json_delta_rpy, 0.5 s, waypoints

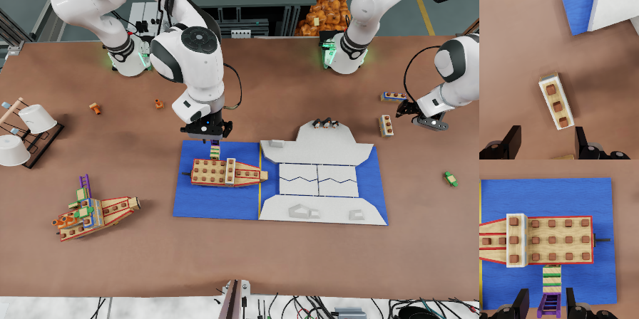R 516 -75 247, 17 -5 -98, -5 -100 4, 41. L 372 661 134, -18 2 -98, -35 -93 5, 57. Camera 826 30 936, -33 -2 -94, 0 100 -2

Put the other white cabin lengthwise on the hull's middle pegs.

{"right": {"position": {"x": -119.2, "y": -144.0, "z": 0.0}, "rotation": {"roll": 2.0, "pitch": 7.4, "yaw": -0.2}}, "left": {"position": {"x": 0.0, "y": -3.6, "z": -27.9}, "rotation": {"roll": 4.9, "pitch": 3.9, "yaw": 19.5}}}
